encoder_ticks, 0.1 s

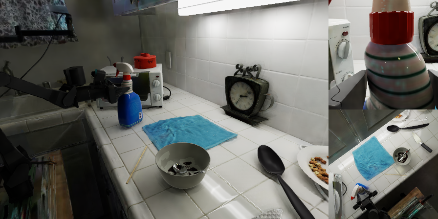R joints 20 80 43 36 24 0, 430 80 172, 100 -7 -1, -7 -100 -1, 43. Camera 180 -682 388, 45 80 -38, 86 -51 -5
2274,2954,2542,2457,2323,2053,43

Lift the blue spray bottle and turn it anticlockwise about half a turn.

2205,2928,2532,2454,2135,2047,0
